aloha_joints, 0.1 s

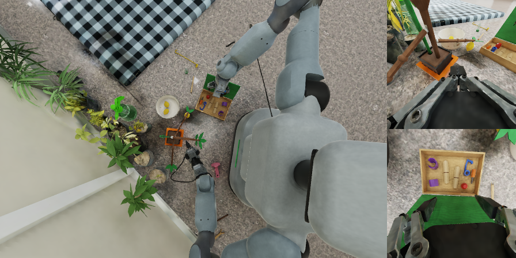R joints -60 9 -28 108 5 -22 -30, 196 -358 120, 4 14 -99, 99 -12 2, 91. L joints 23 -49 82 -89 -48 -18 -20, 340 -26 117, 49 -71 -50, -82 -57 0, 0. Camera 286 -44 1251, 2 -6 -100, -99 -15 -1
[0.406, -0.864, 1.439, -1.548, -0.835, -0.318, -0.356, 0.00, -1.052, 0.155, -0.486, 1.886, 0.096, -0.386, -0.516, 0.89]

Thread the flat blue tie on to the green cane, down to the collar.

[0.406, -0.864, 1.439, -1.548, -0.835, -0.318, -0.356, 0.00, -1.028, 0.207, -0.516, 1.928, -0.098, -0.448, -0.555, 0.49]
